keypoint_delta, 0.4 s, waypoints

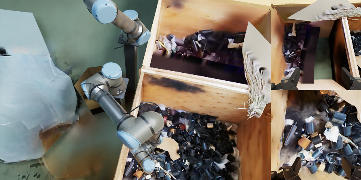R 96 1666 165, 5 100 5, 100 -5 -2, 88. L 342 882 1094, 47 88 -11, -23 0 -97, 87. Camera 2229, 0 90 44, 100 0 0

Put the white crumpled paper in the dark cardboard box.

R506509494547499500466499515 L500500500499500496501500504
